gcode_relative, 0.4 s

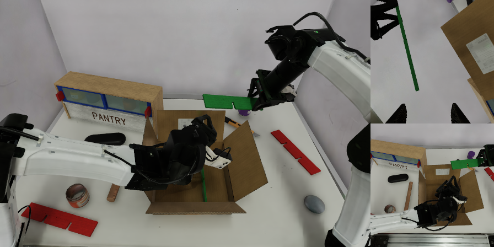R 387 -224 260, 29 33 -90, 91 19 36, 43. L 270 -59 266, 95 -28 -13, 4 54 -84, 50. Camera -183 -18 678, 74 0 -67, 2 -100 2

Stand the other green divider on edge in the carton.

T1 G91 G1 X-24.9 Y37.5 Z-5.1 A4.6 B6.4 C1.0 S32.5
T2 G91 G1 X6.2 Y-16.8 Z-8.8 A0.5 B-0.2 C-0.8 S49.9
